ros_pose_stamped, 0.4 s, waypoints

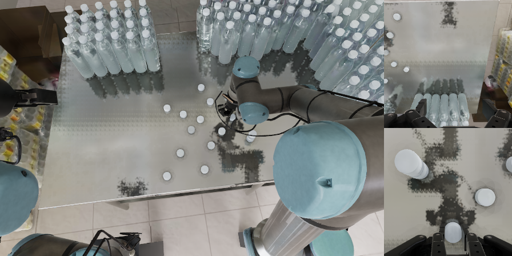R 480 -171 18, 0 0 -100, 0 100 0, 28. L 373 363 413, 47 0 -88, 1 100 0, 87. Camera 55 27 866, 42 -3 -91, -11 -99 -2
right_pose: {position: {x: 0.4800, y: -0.1714, z: 0.0184}, orientation: {x: 0.001, y: -1.000, z: 0.000, w: 0.001}}
right_gripper: {position: 0.0279}
left_pose: {position: {x: 0.3733, y: 0.3629, z: 0.4134}, orientation: {x: 0.005, y: 0.971, z: 0.000, w: 0.240}}
left_gripper: {position: 0.0871}

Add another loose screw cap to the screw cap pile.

right_pose: {position: {x: 0.4335, y: -0.2021, z: 0.0692}, orientation: {x: 0.001, y: -1.000, z: 0.000, w: 0.001}}
right_gripper: {position: 0.0154}
